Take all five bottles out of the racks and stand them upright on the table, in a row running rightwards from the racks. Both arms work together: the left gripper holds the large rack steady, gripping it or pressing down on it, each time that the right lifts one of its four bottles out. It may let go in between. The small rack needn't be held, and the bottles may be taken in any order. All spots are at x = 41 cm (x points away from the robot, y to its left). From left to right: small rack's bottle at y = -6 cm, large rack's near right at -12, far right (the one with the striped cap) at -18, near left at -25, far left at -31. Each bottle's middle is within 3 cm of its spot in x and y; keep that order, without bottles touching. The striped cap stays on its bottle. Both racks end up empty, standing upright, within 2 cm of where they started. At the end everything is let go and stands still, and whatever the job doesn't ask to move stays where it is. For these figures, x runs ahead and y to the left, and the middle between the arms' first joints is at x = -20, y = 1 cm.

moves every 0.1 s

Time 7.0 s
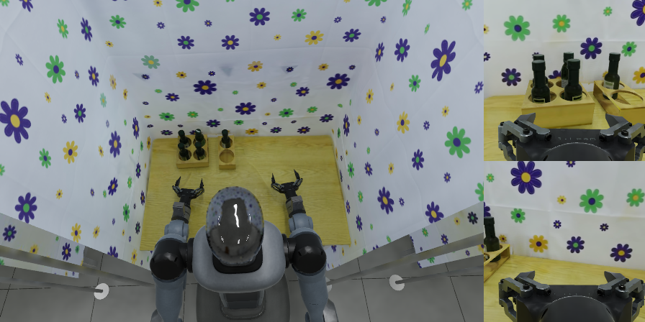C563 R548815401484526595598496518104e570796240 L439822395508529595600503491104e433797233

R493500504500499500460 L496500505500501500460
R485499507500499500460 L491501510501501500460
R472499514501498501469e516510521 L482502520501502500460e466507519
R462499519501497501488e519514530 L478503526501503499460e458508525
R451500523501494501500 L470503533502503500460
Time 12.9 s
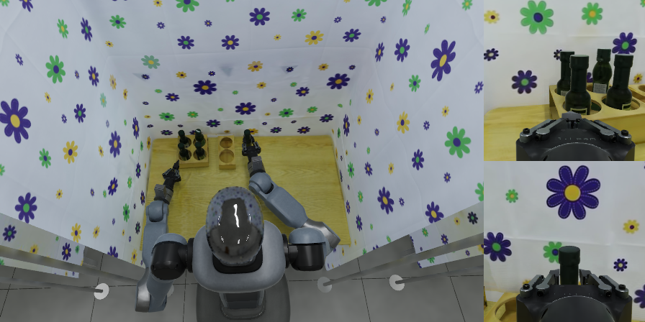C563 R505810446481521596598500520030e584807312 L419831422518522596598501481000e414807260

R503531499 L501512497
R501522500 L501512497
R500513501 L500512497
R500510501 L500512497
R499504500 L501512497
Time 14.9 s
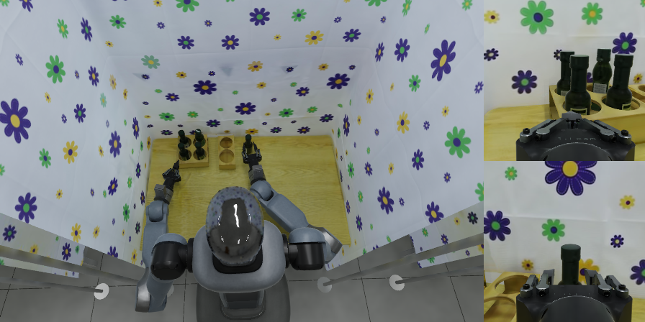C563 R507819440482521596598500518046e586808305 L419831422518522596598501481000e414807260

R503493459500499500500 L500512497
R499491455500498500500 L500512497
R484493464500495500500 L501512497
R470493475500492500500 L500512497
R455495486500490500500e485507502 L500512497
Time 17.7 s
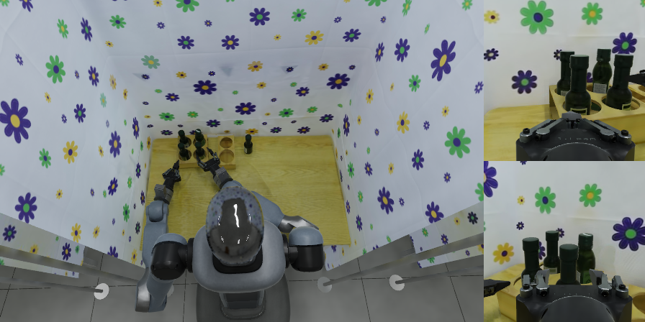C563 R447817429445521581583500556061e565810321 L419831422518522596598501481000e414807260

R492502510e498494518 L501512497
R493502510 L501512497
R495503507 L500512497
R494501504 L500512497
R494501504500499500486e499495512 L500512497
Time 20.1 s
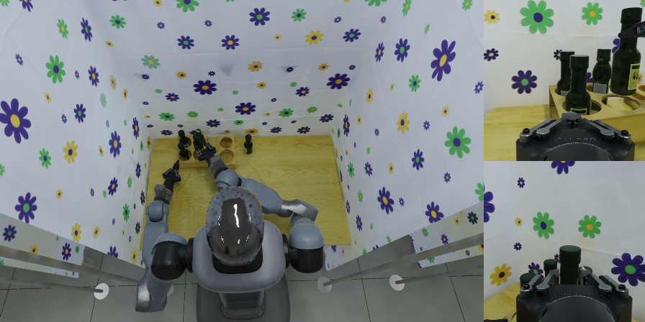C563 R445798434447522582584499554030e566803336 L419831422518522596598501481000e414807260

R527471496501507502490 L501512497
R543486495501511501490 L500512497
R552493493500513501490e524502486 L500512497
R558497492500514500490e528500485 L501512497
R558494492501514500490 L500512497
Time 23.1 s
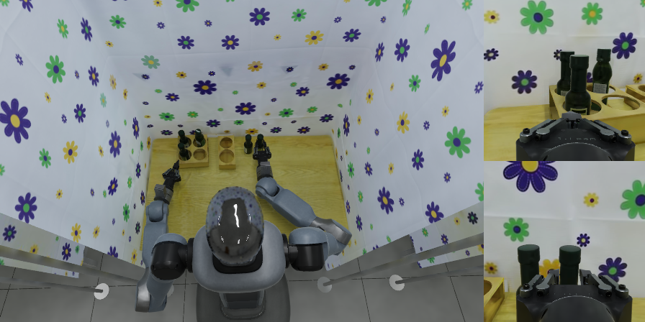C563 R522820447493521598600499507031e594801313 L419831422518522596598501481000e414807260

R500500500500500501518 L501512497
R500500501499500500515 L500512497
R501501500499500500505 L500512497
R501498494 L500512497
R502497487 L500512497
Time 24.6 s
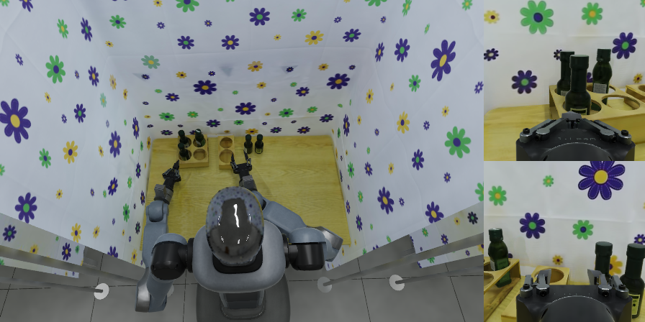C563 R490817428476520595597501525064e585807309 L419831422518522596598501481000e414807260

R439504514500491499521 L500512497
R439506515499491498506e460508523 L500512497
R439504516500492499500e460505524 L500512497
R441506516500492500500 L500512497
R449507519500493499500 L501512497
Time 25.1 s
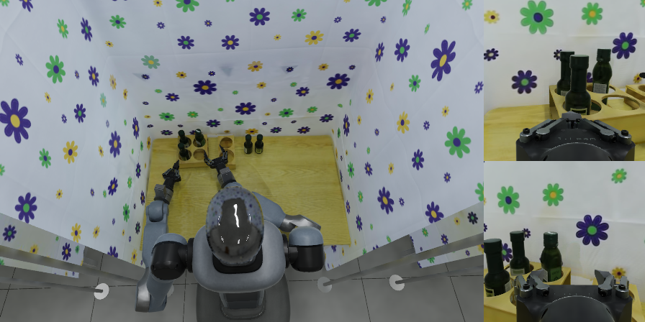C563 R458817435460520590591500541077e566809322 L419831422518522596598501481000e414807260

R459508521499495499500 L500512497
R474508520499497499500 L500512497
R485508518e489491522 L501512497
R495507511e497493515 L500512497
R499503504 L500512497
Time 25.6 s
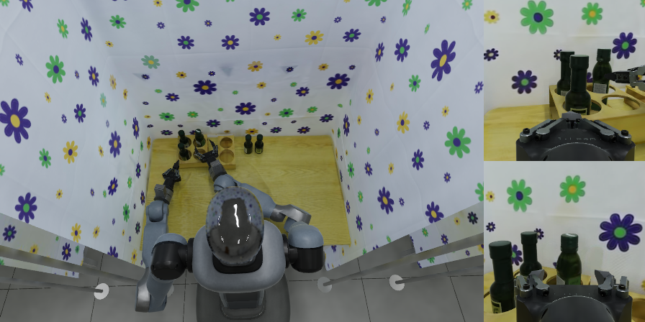C563 R447819443457520588590500544077e558806332 L419831422518522596598501481000e414807260

R501503500 L500512497
R501502500 L500512497
R501502500 L500512497
L500512497
L500512497
L500512497
R497503509 L500512497
R493504516 L500512497
R494501514 L500512497
R496501512e498491516 L500512497
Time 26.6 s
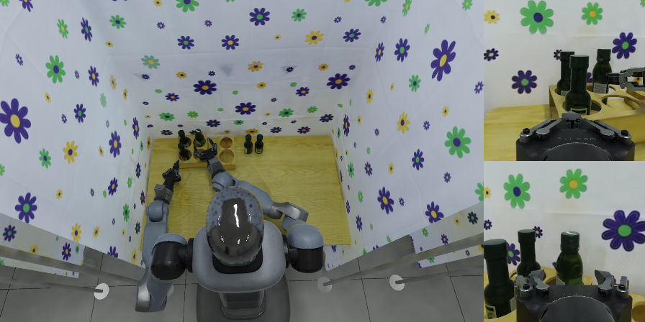C563 R445821447457521588590500544077e555805335 L419831422518522596598501481000e414807260

R496502511e499490518 L501512497
R496500512 L500512497
R497502510 L500512497
R496501506 L500512497
R497500506500500500487e500492512 L500512497
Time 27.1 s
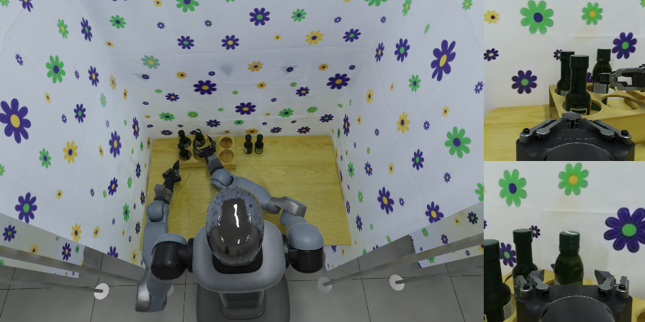C563 R443823451457521588590500544076e553802340 L419831422518522596598501481000e414807260

R496500507500500500487e500490514 L501512497
R497498508501499500491 L501512497
R499501505501500500460 L500512497
R499500502500500500460 L500512497
R498499501500500500460e501495507 L500512497
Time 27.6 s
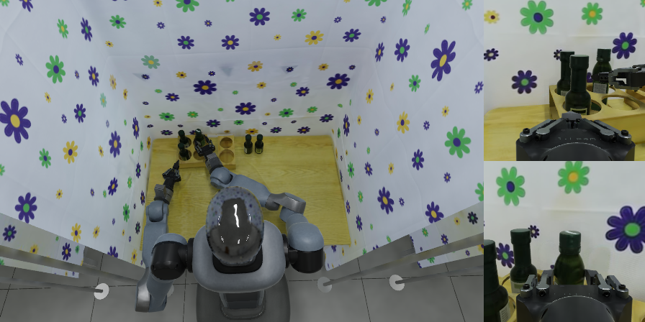C563 R442823454457521588590500544047e553799344 L419831422518522596598501481000e414807260

R499498501500500500460e502495506 L500512497
R500498501501499500460 L500512497
R501498501501500500460 L500512497
R501498501 L500512497
L500512497
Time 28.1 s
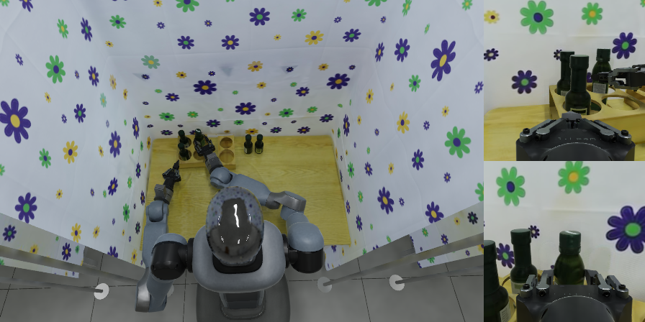C563 R442823454457521588590500544047e553798345 L419831422518522596598501481000e414807260

L500512497
L501512497
L501512497
L500512497
L500512497
L500512497
R498490499 L500512497
R498482499 L500512497
R497465499 L500512497
R499454500 L500512497
R502448499e509488514 L500512497
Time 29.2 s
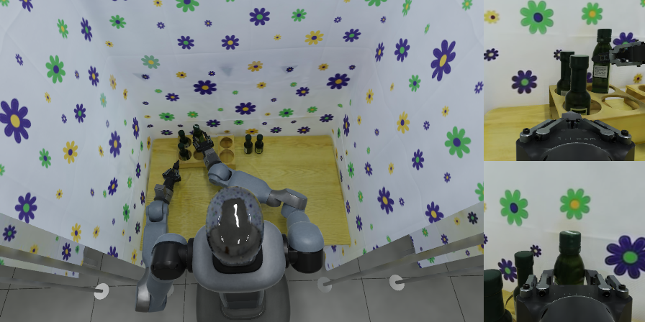C563 R442810453458522588590499544047e555797347 L419831422518522596598501481000e414807260

R505449497501501502490e510487514 L500512497
R519463492501504501490 L501512497
R529477486500506501490 L501512497
R545491481499510500490 L500512497
R554496477500512501490 L500512497
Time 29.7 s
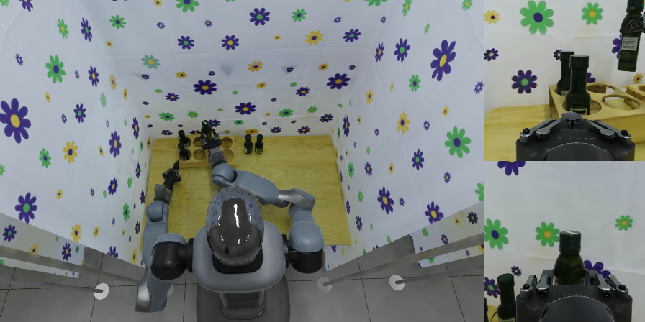C563 R458798448470522593595499531048e563796345 L419831422518522596598501481000e414807260

R556497474500512501490 L500512497
R557498474500513501490 L500512497
R557496475501513501490 L500512497
R558499476500512501490 L500512497
R560499479500511501490 L500512497
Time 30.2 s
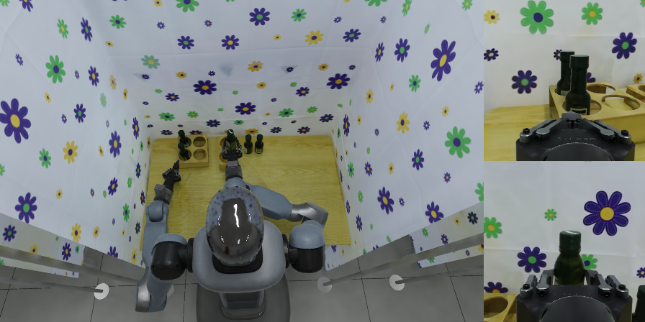C563 R489798435493521597600499507047e577802331 L419831422518522596598501481000e414807260

R560499481500511501490e524510462 L500512497
R561501485500509501490e525508458 L500512497
R562506487500508501490 L500512497
R565506494501506500490 L500512497
R562508498500504500490e540487466 L500512497
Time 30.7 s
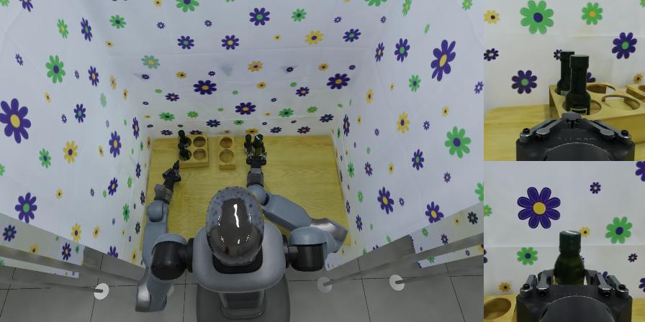C563 R521801429507521598600500493048e593801315 L419831422518522596598501481000e414807260

R556512511e532488473 L500512497
R547516521 L500512497
R535522535 L500512497
R523526543 L500512497
R513532535 L500512497
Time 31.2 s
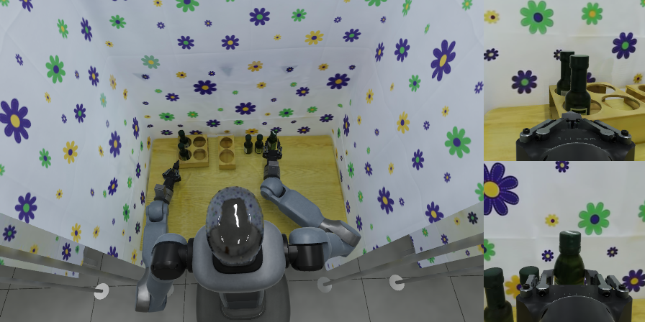C563 R538811443508521598600500492048e601797311 L419831422518522596598501481000e414807260

R509536523e486510503 L500512497
R504533510e487510497 L500512497
R503526502 L500512497
R502516501 L501512497
R500513500 L500512497
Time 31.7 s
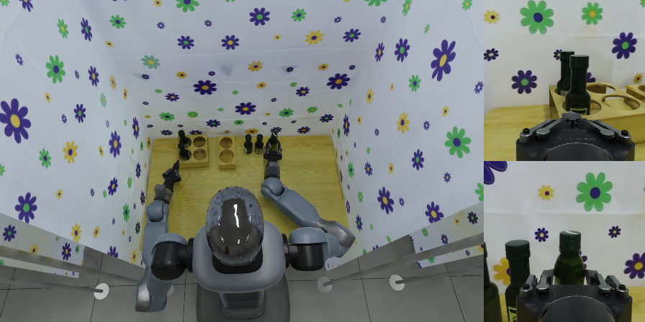C563 R540823448508521597600500491048e597800311 L419831422518522596598501481000e414807260

R500507500 L500512497
R500503500 L501512497
L500512497
L500512497
L500512497
L500512497
L500512497
L501512497
R500500500500501500515 L500512497
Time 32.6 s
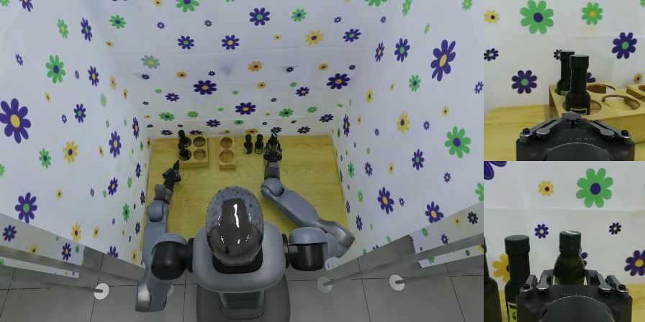C563 R540825448509521597600500491048e597800311 L419831422518522596598501481000e414807260

R500500500500501500515 L500512497
R500500500500500500513 L500512497
R501501500500500500505 L500512497
R501500493 L500512497
R501499486 L500512497
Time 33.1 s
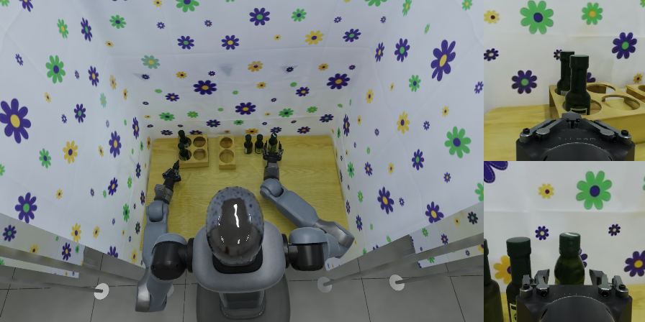C563 R539824446509520598600500491062e597801309 L419831422518522596598501481000e414807260

R499498472 L500512497
R497496462 L500512497
R487496456499498500500 L500512497
R481493455499497500500 L500512497
R465495466499493500500 L500512497
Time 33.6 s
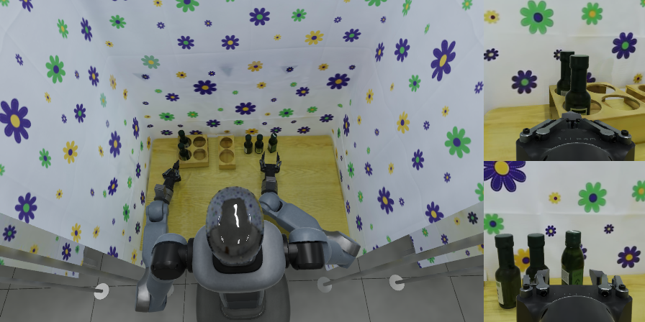C563 R533821428506520598600499494062e600800301 L419831422518522596598501481000e414807260

R453496479499489500500e490508491 L500512497
R443497489499487500500e482512499 L500512497
R439498493499487501500 L501512497
R436497496500487500500 L500512497
R436498497500487499500 L500512497
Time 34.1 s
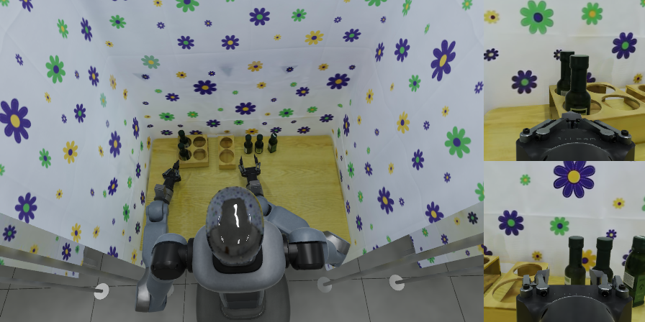C563 R502818423483520596599500517062e592805303 L419831422518522596598501481000e414807260

R436499496499486500500 L500512497
R437499497499487500500e474510513 L500512497
R437499497499487499500e471510513 L500512497
R437500496499487499500 L500512497
R438499497500487499500 L500512497
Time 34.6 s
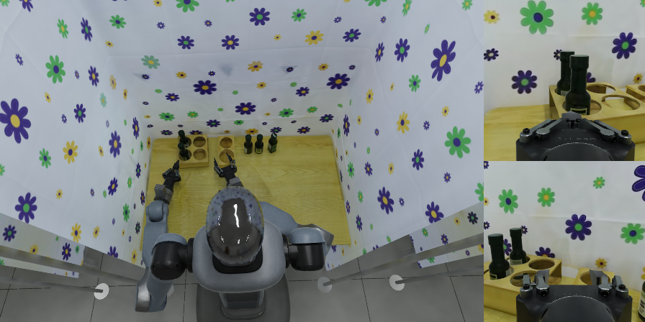C563 R468816421460520589591500541062e578809313 L419831422518522596598501481000e414807260

R437499497500486499500 L500512497
R438500498500486499500 L500512497
R438501498499487499500 L501512497
R445503502499490499500 L500512497
R453504507499492500500 L500512497
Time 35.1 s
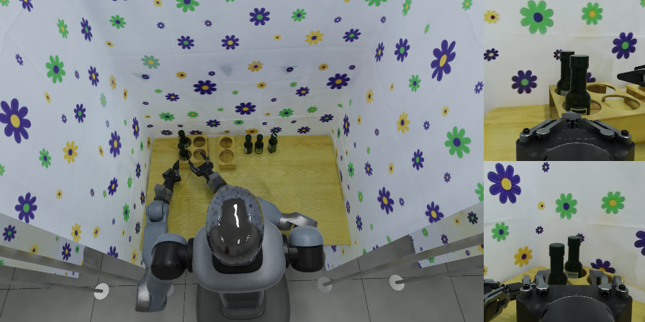C563 R436813421440520578579500561062e564808325 L419831422518522596598501481000e414807260

R470508511499495499500 L500512497
R482508513 L500512497
R493507508 L500512497
R498505501e501496507 L500512497
R501505500e504497505 L500512497
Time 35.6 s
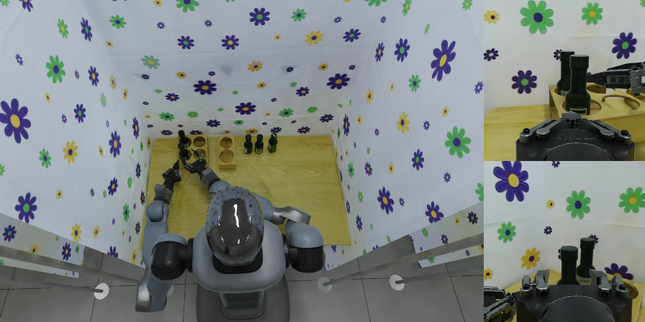C563 R429814424438520576577500563062e558807331 L419831422518522596598501481000e414807260

R502504501 L500512497
R502504501 L500512497
R502504500 L500512497
R502504500 L500512497
R502504501 L500512497
R502504501 L501512497
R502503500 L500512497
R501503500 L500512497
R501503500 L500512497
R501502500 L500512497
R501502500 L500512497
R501503500 L500512497
R501502500 L500512497
R501502500 L500512497
R501502500 L500512497
R501502500 L500512497
R501502500 L500512497
R501502500 L500512497
L500512497
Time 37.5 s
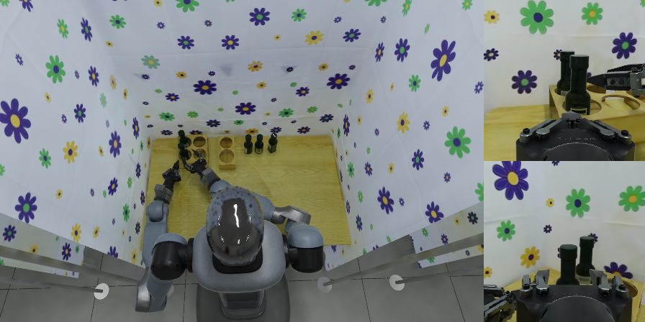C563 R429815424438521576577499563062e558806332 L419831422518522596598501481000e414807260

L500512497
L500512497
L500512497
R494503507 L500512497
R488504513 L500512497
R489502510 L500512497
R492501509e495492515 L500512497
R492502509e496490517 L500512497
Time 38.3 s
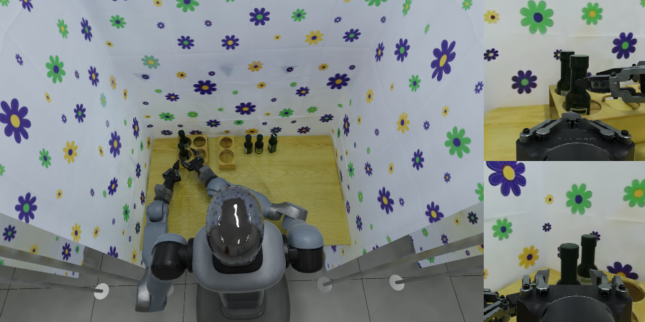C563 R425817429438521576577500563062e555805335 L419831422518522596598501481000e414807260

R492500510 L500512497
R493502507 L500512497
R494501504 L500512497
R494501504500499500486e498493511 L500512497
R493500505500499501486e498491514 L500512497
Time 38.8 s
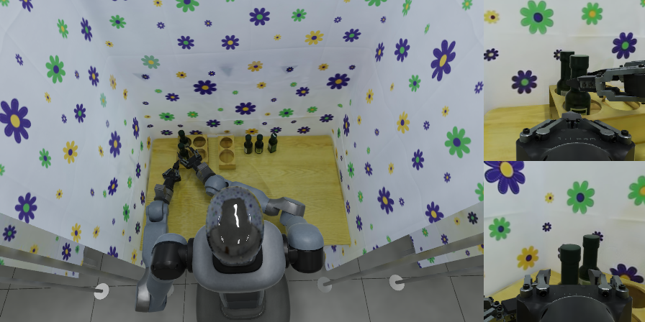C563 R422818432438521575577500564054e553802340 L419831422518522596598501481000e414807260

R495499507501500500490 L500512497
R497501504500500499460 L500512497
R496499501500500500460 L500512497
R497499500500500501463 L500512497
R498499500500500501471e501496506 L500512497
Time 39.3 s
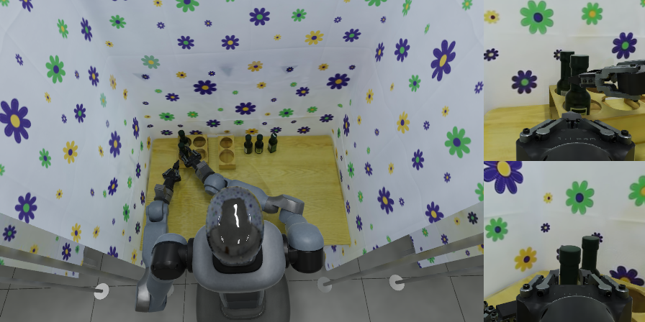C563 R422818434438521576577500563030e552800342 L419831422518522596598501481000e414807260

R498499500500500500471e501496506 L501512497
R498499499500499500471 L500512497
L500512497
L501512497
L500512497
L500512497
R500491498 L501512497
R500482497 L500512497
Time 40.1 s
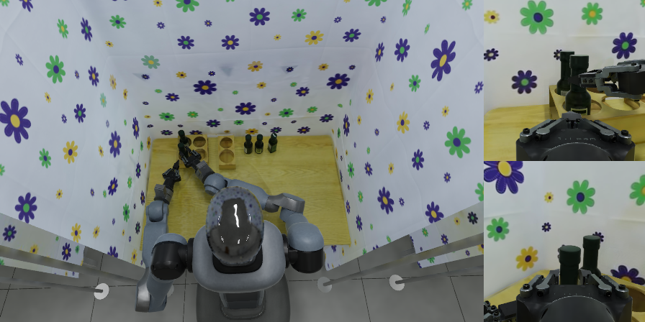C563 R422818433438522575577500564030e553799344 L419831422518522596598501481000e414807260

R501464497 L500512497
R501449499 L501512497
R504443500502501501490e505488514 L501512497
R507445500502503501490e505488515 L500512497
R522460499502507501490 L500512497
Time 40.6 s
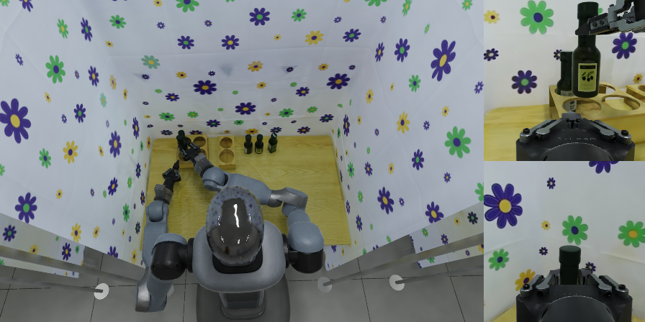C563 R425797433441522578580499561030e556796348 L419831422518522596598501481000e414807260

R535474497502510501490 L501512497
R552490497501514501490 L500512497
R560493497501516501490 L500512497
R564495496501517501490e523509483 L501512497
R564493496501518501490e521507484 L500512497
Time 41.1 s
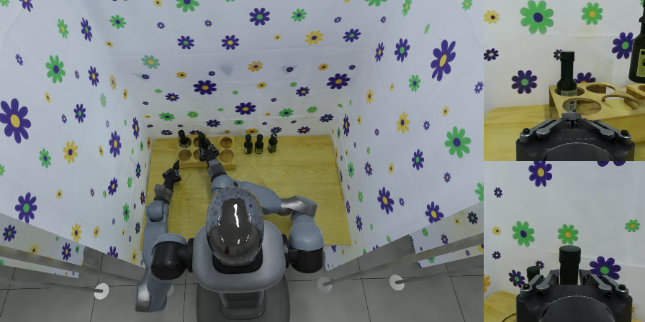C563 R455794432466522591593499536030e565800340 L419831422518522596598501481000e414807260

R563494494500518501490 L500512497
R563495494501518501490 L501512497
R565495497501517501490 L500512497
R565497497501516501490 L500512497
R566496498501514501490 L501512497
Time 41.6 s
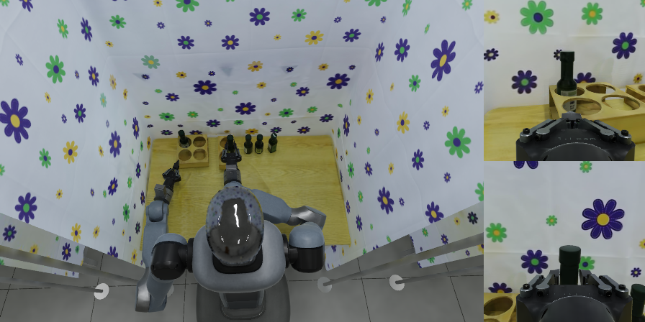C563 R489794429495522597600499505030e575804329 L419831422518522596598501481000e414807260

R566498498501513500490e519509466 L500512497
R567498500501511500490e521508462 L500512497
R566503499500509501490 L501512497
R569500501501508500490 L500512497
R566500501501506500490e536492467 L500512497
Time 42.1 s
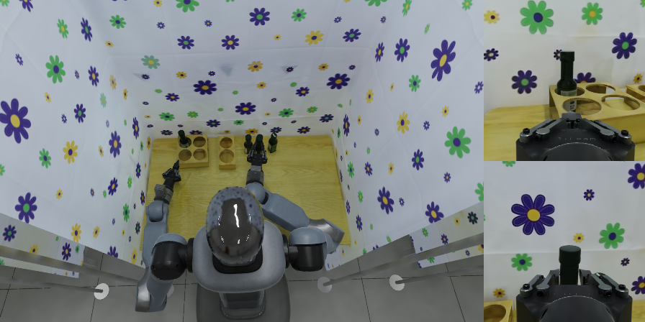C563 R523796429511522597599499489030e590803314 L419831422518522596598501481000e414807260

R566501501501504500490e537488463 L501512497
R567503501501503500490 L501512497
R561506512 L500512497
R553509521 L500512497
R539517534e507494500 L501512497
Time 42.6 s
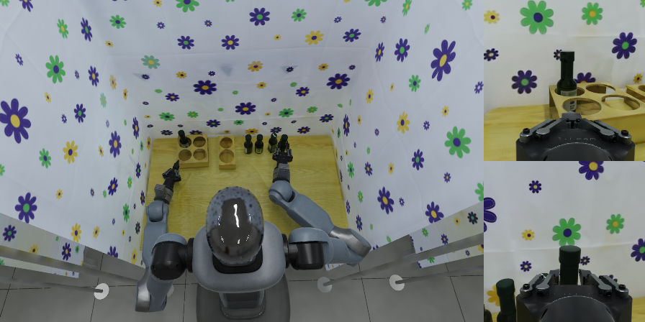C563 R551801435513521597599500487030e607794302 L419831422518522596598501481000e414807260

R527522543e491506511 L500512497
R515530536 L500512497
R511533526 L500512497
R505531512 L500512497
R503524504 L501512497
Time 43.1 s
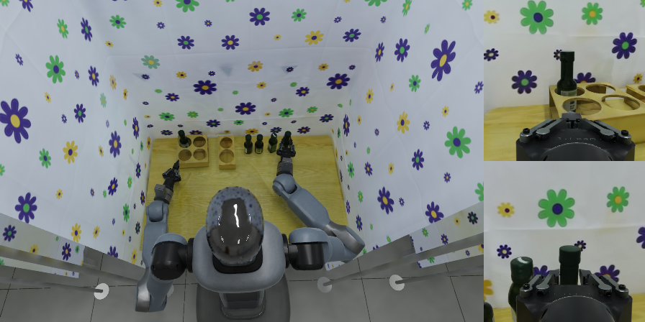C563 R557816448514521597599500486030e603797305 L419831422518522596598501481000e414807260

R502515502 L501512497
R500511501 L500512497
R501503501 L500512497
L500512497
L500512497
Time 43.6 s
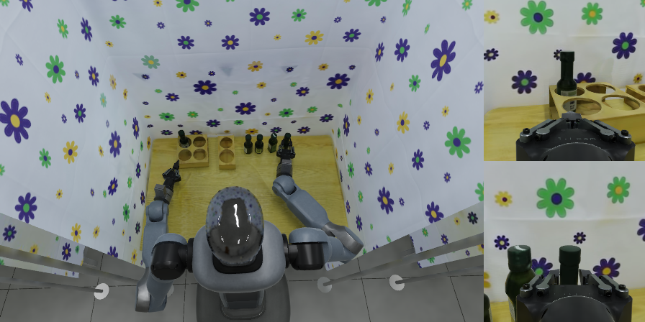C563 R557820448514521597599499486030e602798305 L419831422518522596598501481000e414807260

L501512497
L501512497
L500512497
L500512497
L501512497
R500500500500501500518 L500512497
R500500500500501500518 L500512497
R499500500500500500515 L500512497
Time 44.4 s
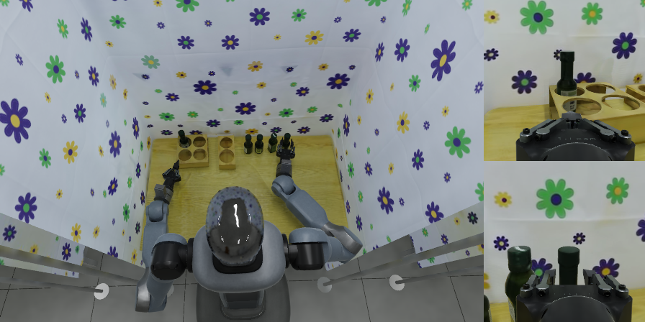C563 R557820448515521597599499485044e602798305 L419831422518522596598501481000e414807260

R500500500500500500505 L500512497
R499500494 L501512497
R498499488 L501512497
R496497476 L500512497
R495495467 L500512497
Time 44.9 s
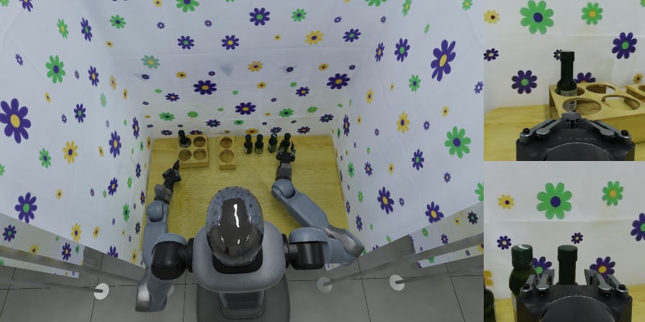C563 R557819442516520597599499484046e603798301 L419831422518522596598501481000e414807260

R488495459499498500500 L500512497
R482494455499497501500 L500512497
R468494465500494501500e500501480 L501512497
R457496477500491500500e493506488 L501512497
R447499489499489500500 L500512497
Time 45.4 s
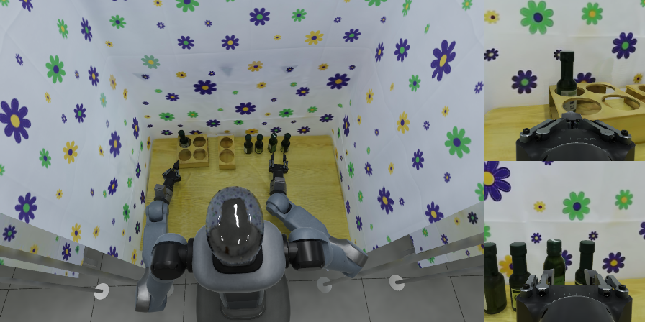C563 R542816426506520598600499494046e604798293 L419831422518522596598501481000e414807260

R440500496499487500500 L500512497
R437498500500486501516 L500512497
R438500501500487500516 L500512497
R439501502499487499510e477514514 L501512497
R438501503499486500500e475514515 L500512497
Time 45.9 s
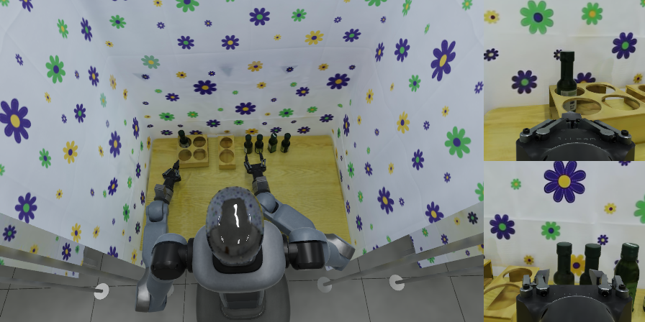C563 R509815426481521596598500519062e595803300 L419831422518522596598501481000e414807260

R440501505500487500500 L500512497
R440502507500487499500 L501512497
R439502508499487500500 L500512497
R440501510499488500500 L500512497
R440502511499487499500 L500512497
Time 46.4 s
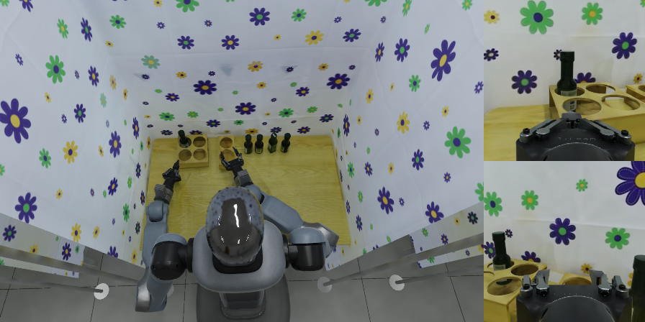C563 R476814430459520589591500542062e582807313 L419831422518522596598501481000e414807260

R441502512500487499500e470503527 L500512497
R442503513500488499500e468502527 L501512497
R441504512499488500500 L501512497
R443503514499488499500 L500512497
R443504514499488499500 L500512497
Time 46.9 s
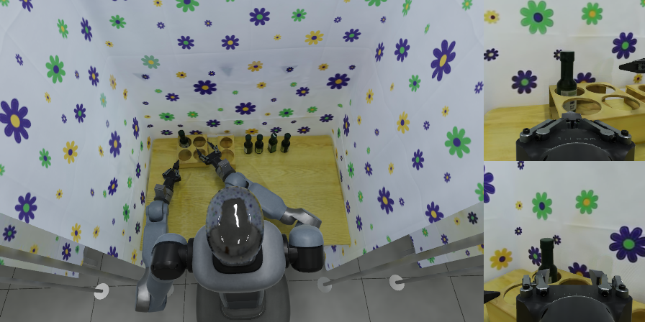C563 R444813436439520577578500562062e566806329 L419831422518522596598501481000e414807260

R451505516500490499500 L500512497
R460507517499493499500 L500512497
R475509516499497499500 L501512497
R483507513e489487521 L500512497
R493508507e498490515 L500512497
